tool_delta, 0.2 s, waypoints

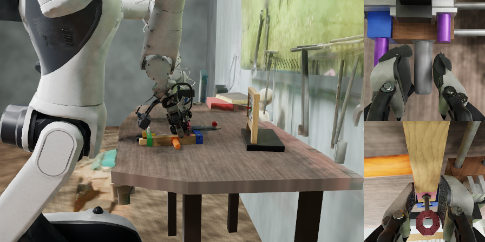R -3 300 1037, 29 95 13, -17 -9 98, 26. L 0 314 1147, 14 67 -73, -98 0 -18, 21. Camera 336, 0 24 97, 100 0 0

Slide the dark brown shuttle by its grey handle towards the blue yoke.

R500501499500500500508 L499500500500500500508
